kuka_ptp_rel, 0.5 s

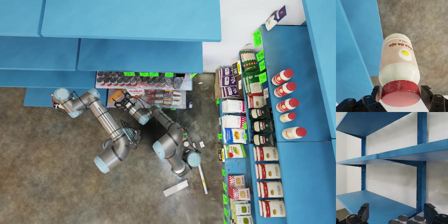R joints 148 -56 98 -223 -81 -180, 267 462 274, 39 92 0, 92 -39 0, 88. L joints 146 -108 100 -108 -66 -42, 54 816 369, -12 56 -82, -97 -23 -1, 69. Camera -18 -3 1656, 21 2 -98, 33 -94 5

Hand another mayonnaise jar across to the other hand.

L: PTP_REL {A1 6.73, A2 1.77, A3 -0.72, A4 -3.68, A5 -1.23, A6 5.06}
L: GRIP(29.5)
